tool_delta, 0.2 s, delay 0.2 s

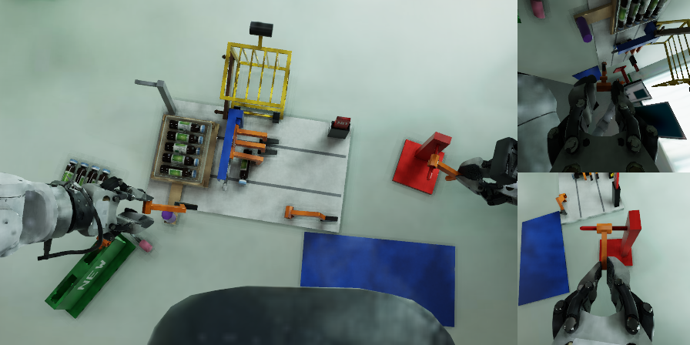R 364 930 222, -81 54 25, 35 8 93, 7. L -188 859 152, 63 76 18, 15 -34 93, 22. Camera 1028, 0 97 24, 100 0 0

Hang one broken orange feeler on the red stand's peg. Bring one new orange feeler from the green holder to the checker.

R501506499500499499493 L500500500500500500486
